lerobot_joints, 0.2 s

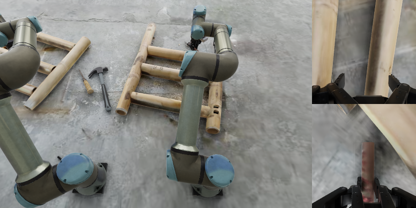R joints 81 -27 40 -109 -95 -46, 888 -305 21, 7 -10 -99, -60 79 -12, 26. L joints 117 -45 59 -104 -90 132, 634 746 116, 0 0 -100, 97 -24 0, 87. Camera -155 -17 952, 52 -1 -85, 1 -100 2
{"right_j1.pos": 81.0, "right_j2.pos": -27.2, "right_j3.pos": 40.5, "right_j4.pos": -108.9, "right_j5.pos": -95.2, "right_j6.pos": -45.8, "right_grip.pos": 30, "left_j1.pos": 117.2, "left_j2.pos": -45.1, "left_j3.pos": 58.9, "left_j4.pos": -103.9, "left_j5.pos": -90.0, "left_j6.pos": 131.7, "left_grip.pos": 99}

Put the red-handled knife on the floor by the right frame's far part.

{"right_j1.pos": 81.1, "right_j2.pos": -27.0, "right_j3.pos": 40.5, "right_j4.pos": -109.1, "right_j5.pos": -95.2, "right_j6.pos": -46.1, "right_grip.pos": 61, "left_j1.pos": 117.2, "left_j2.pos": -45.1, "left_j3.pos": 58.9, "left_j4.pos": -103.9, "left_j5.pos": -90.0, "left_j6.pos": 131.7, "left_grip.pos": 100}
